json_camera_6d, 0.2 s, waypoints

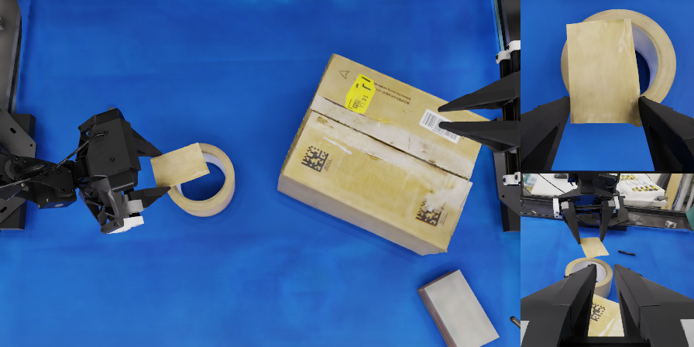R 208 -62 533, -100 1 6, 0 -99 12, 11. L -144 -4 695, 65 -5 76, 27 95 -17, 47. Camera 794, 2 -22 -97
{"right": {"position": [0.208, -0.062, 0.533], "rotation": [-0.062, -0.116, -0.991, 0.000, -0.993, 0.117], "gripper": 0.011}, "left": {"position": [-0.144, -0.004, 0.695], "rotation": [0.709, -0.314, -0.631, 0.272, 0.948, -0.165], "gripper": 0.047}}

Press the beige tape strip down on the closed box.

{"right": {"position": [0.230, -0.053, 0.565], "rotation": [-0.225, -0.160, -0.961, -0.010, -0.986, 0.167], "gripper": 0.012}, "left": {"position": [-0.090, -0.017, 0.654], "rotation": [0.711, -0.237, -0.662, 0.121, 0.969, -0.217], "gripper": 0.042}}
